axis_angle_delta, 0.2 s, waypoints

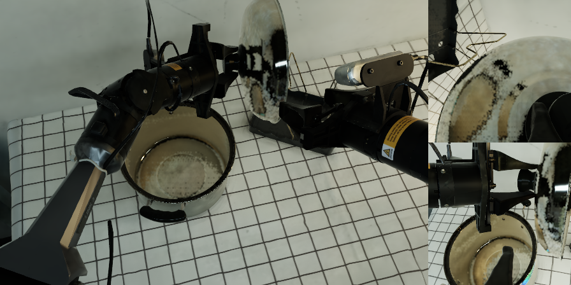R 294 -140 366, 80 34 -49, 24 -93 -26, 73. L 451 -72 290, 50 -74 -45, 57 -11 81, 36. Camera 25 59 816, 47 -12 -87, -24 -97 0

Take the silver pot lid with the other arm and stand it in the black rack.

right position: 0.0 0.0 0.0; rotation: -0.20 -0.84 0.50 0.6; gripper: 7.1
left position: -0.6 -0.3 0.0; rotation: -0.02 0.75 -0.66 1.2; gripper: 0.0
